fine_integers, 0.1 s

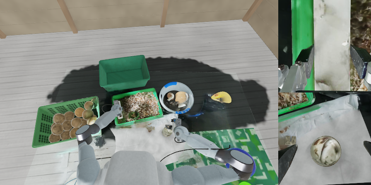R 411 -309 224, 42 1 -91, 1 -100 -1, 101. L 612 227 81, 37 9 -92, 25 -97 0, 51. Camera 68 -21 1469, 48 2 -88, 3 -100 0
41138,-30875,22443,-30577,-86,-6809,10070,61197,22708,8069,-30125,-3868,-6004,5105

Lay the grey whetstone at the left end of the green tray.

41135,-30884,22444,-30584,-74,-6800,10140,60748,22870,5250,-30104,-3846,-5883,984
